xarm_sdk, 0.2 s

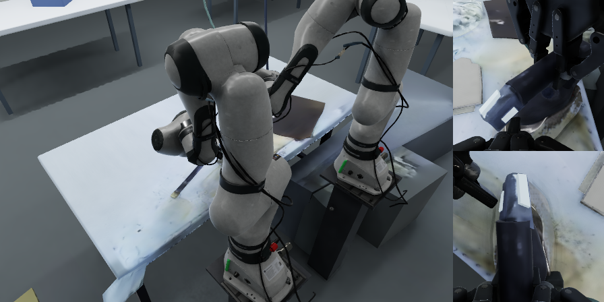R 336 -12 101, -2 -1 -100, 68 -73 0, 33. L 377 71 98, 1 -79 -62, -100 -2 0, 0. Camera -326 682 950, 55 -49 -68, -67 -74 0
right.set_servo_cartesian([335.8, -11.5, 101.0, -179.9, 1.2, 43.2])
right.set_gripper_position(315)
left.set_servo_cartesian([377.3, 71.0, 98.2, -179.9, -52.0, -89.1])
left.set_gripper_position(0)

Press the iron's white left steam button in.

right.set_servo_cartesian([332.7, -10.5, 89.1, -179.9, 0.1, 42.2])
right.set_gripper_position(3)
left.set_servo_cartesian([377.1, 70.8, 98.6, -180.1, -52.1, -88.9])
left.set_gripper_position(4)
